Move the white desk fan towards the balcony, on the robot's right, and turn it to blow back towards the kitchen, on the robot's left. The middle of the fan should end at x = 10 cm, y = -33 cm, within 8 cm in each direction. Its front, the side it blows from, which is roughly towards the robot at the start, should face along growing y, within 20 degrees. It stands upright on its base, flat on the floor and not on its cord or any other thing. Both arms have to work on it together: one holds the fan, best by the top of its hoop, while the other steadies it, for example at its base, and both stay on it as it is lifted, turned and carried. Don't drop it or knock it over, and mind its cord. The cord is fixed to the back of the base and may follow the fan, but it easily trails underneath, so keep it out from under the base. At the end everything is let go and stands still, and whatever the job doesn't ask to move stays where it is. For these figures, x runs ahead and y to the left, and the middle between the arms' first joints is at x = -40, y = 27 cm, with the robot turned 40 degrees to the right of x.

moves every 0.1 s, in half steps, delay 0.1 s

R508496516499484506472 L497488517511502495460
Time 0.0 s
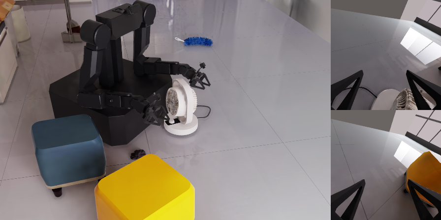C534 R498745589578534447456468416099e387742638 L562752686575541448456473414099e463746756

R515498536498470511472 L488480532522504490460
R518488536495464513484 L485464542528506484460
R522480536493462512500 L479462543530508484473
R524478539492462510500 L473464538530508487489
R520482540493464512500 L473462535530508487500
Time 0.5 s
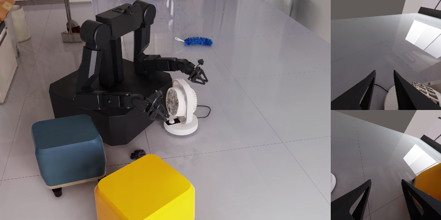C534 R502745599586542472487464407070e386738627 L560747694577546456452496412038e464745763

R521484541495464511500 L468460531531510489500
R521482539495462511500 L467460530532510490500
R520486537493462512500 L465458526531510489500
R520490533493464514500 L460458523531510489500
R519494535496464515500 L455462519532512490500
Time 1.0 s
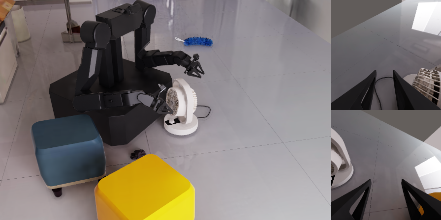C534 R508741611587550501522462410070e391732613 L553739702578552465447524419038e466742772

R520498533495466513500 L452462515530512491500
R520500530495466513500 L453462513529512490500
R520502533496464515500 L451464509529512490500
R519500528494466516500 L447468504528512491500
R519500528494466516500 L446468503525512490500
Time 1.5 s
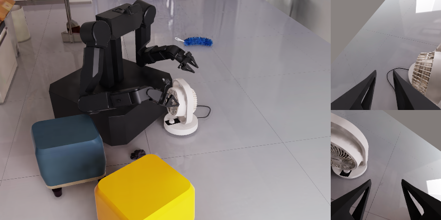C534 R513738622576559527554464424070e402726602 L544732705579555473443548433038e468740778

R520502530496466515500 L444472497525512490500
R520502530496466515500 L443474495523512491500
R521502531496466515500 L443476491519512489500
R523500533496466515500 L444478492519512489500
R527498540497466514500 L439486486519512492500
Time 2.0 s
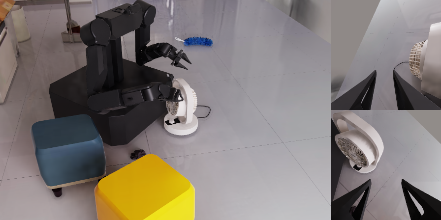C534 R516737630557568546579469448070e418717593 L532727704581554478443566450038e467740778

R528498544497464514500 L443482483515510487500
R526500542498464516500 L439490478512510489500e451508478
R527500540496466515500 L437494475512508492500e439510471
R527500540496466515500 L440498473510506493500
R526498542497464517500 L444496471509508492500
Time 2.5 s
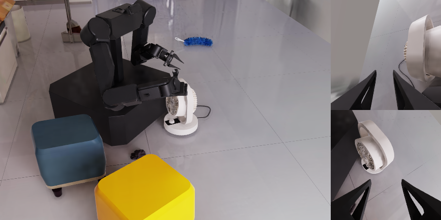C534 R520735641531575559595478478070e438706591 L521724700587546482451580464038e460741775

R528498541497464517500e598432506 L444504471512508492500
R529500539496466515500e598432513 L444512468512508492500e444500482
R525502534493466514500 L449522464512508492500e443500483
R524500539496466515500 L450536466514504495500
R521504527497482509500 L466528475511504498500
